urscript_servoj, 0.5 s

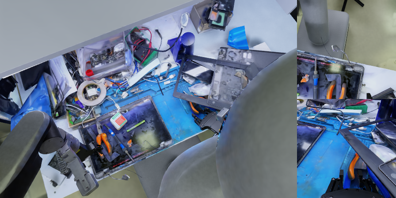R joints -52 49 -37 -126 12 -10 -39, 193 -139 28, 85 27 -46, 30 -95 0, 31. L joints -110 79 131 -118 3 -39 -77, 209 313 98, -31 -7 -95, -24 97 1, 67. Camera 129 123 819, 26 -12 -96, -43 -90 0
servoj([-0.8995, 0.8555, -0.6441, -2.1988, 0.2014, -0.1682, -0.6815]) # right
rq_move(142) # right
servoj([-1.9237, 1.3867, 2.2896, -2.0653, 0.0520, -0.6804, -1.3470]) # left
rq_move(8) # left

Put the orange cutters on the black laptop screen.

servoj([-0.8461, 0.8232, -0.6440, -2.1754, 0.2237, -0.1387, -0.6538]) # right
rq_move(255) # right
rq_move(4) # left
